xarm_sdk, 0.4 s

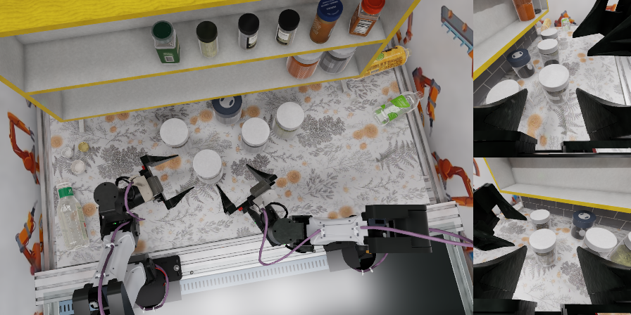R 197 15 176, 90 43 6, 43 -90 -7, 91. L 240 149 148, 30 -95 -2, -95 -29 -13, 92. Camera 36 42 1130, 22 -4 -98, -18 -98 0
right.set_servo_cartesian([196.8, 15.5, 176.2, -50.8, -84.9, -103.8])
right.set_gripper_position(822)
left.set_servo_cartesian([239.7, 148.9, 148.3, -100.1, -82.4, -152.7])
left.set_gripper_position(824)

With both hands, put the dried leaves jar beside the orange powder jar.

right.set_servo_cartesian([190.9, 37.3, 127.8, -104.6, -84.7, -44.3])
right.set_gripper_position(815)
left.set_servo_cartesian([239.4, 149.5, 84.0, -121.4, -80.2, -134.7])
left.set_gripper_position(822)
